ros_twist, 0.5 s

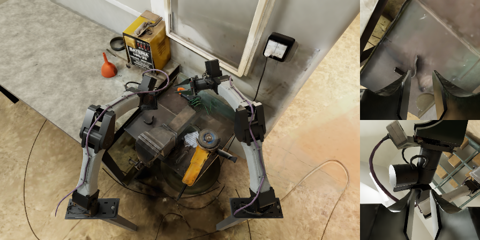R 497 -12 274, 8 94 -34, -71 -18 -68, 23. L 497 124 119, 53 -8 -84, -2 -100 9, 32. Camera -148 -18 1065, 51 -1 -86, 0 -100 0

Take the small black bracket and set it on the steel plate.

right_twist: {linear: {x: 0.000, y: 0.000, z: 0.000}, angular: {x: 0.00, y: 0.00, z: 0.00}}
right_gripper: {position: 0.023}
left_twist: {linear: {x: 0.000, y: 0.000, z: -0.001}, angular: {x: 0.00, y: 0.00, z: 0.00}}
left_gripper: {position: 0.032}
